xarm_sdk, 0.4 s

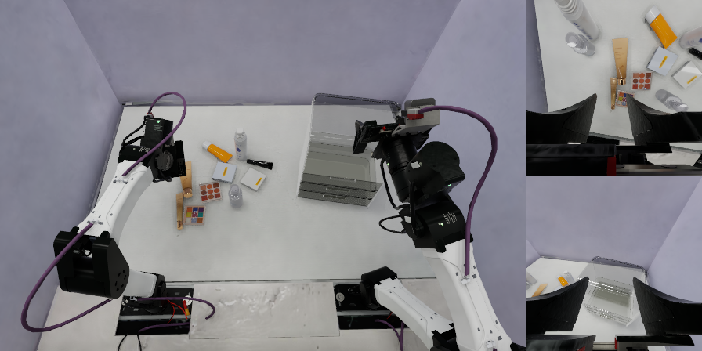R 286 -248 439, 99 9 7, 9 -99 5, 86. L 337 279 161, 56 13 -82, 16 -99 -5, 59. Camera -156 15 940, 52 -2 -85, -2 -100 1
right.set_servo_cartesian([286.0, -248.4, 438.6, 33.4, -85.0, 151.8])
right.set_gripper_position(850)
left.set_servo_cartesian([337.2, 278.8, 161.3, -176.5, -35.2, 7.0])
left.set_gripper_position(578)

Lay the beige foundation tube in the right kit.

right.set_servo_cartesian([286.0, -248.4, 438.7, 33.3, -85.0, 152.0])
left.set_servo_cartesian([380.9, 265.2, 87.7, -180.1, -19.8, 11.1])
left.set_gripper_position(574)
